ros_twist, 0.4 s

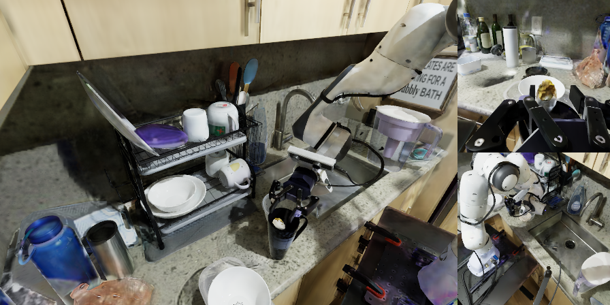R 401 182 347, -7 98 -16, 100 7 0, 53. Camera 214 589 803, 58 -63 -52, -75 -67 -2

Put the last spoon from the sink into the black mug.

twist: {linear: {x: 0.005, y: -0.108, z: 0.040}, angular: {x: -0.01, y: -0.01, z: 0.01}}
gripper: {position: 0.060}
